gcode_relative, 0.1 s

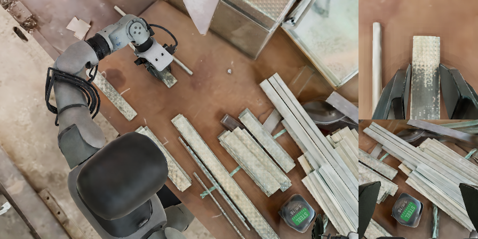R 310 -338 220, 67 43 -60, 51 -86 -4, 82. L 269 207 12, 2 -64 -77, -100 -5 1, 30. Camera 103 -61 1090, 11 13 -99, 77 -64 0

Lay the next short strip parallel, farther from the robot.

T1 G91 G1 X0.0 Y0.0 Z0.0 A0.0 B0.0 C0.0 S81.8
T2 G91 G1 X0.0 Y0.0 Z0.0 A0.0 B0.0 C0.0 S20.9
